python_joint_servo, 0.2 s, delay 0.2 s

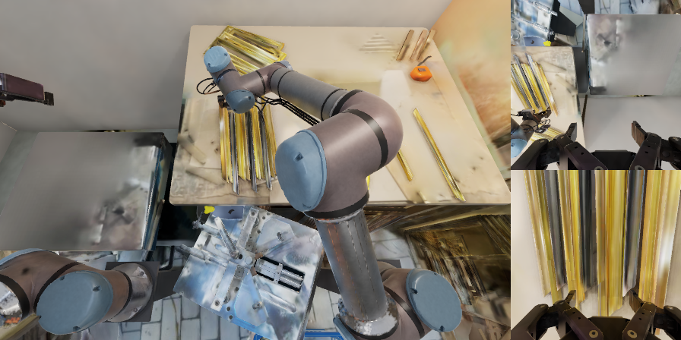R joints 118 -39 66 -123 -105 24, 683 53 22, 22 -19 -96, -5 98 -20, 88. L joints 73 -126 112 -101 -82 -15, 369 447 423, 45 0 -89, -1 100 0, 88. Camera 72 9 764, 40 -2 -92, -1 -100 1
right.servo_j([2.063, -0.672, 1.145, -2.146, -1.838, 0.421])
right.gripper.move(0.088)
left.servo_j([1.267, -2.207, 1.959, -1.770, -1.434, -0.268])
left.gripper.move(0.088)

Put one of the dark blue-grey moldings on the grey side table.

right.servo_j([2.076, -0.768, 1.194, -2.096, -1.839, 0.434])
right.gripper.move(0.048)
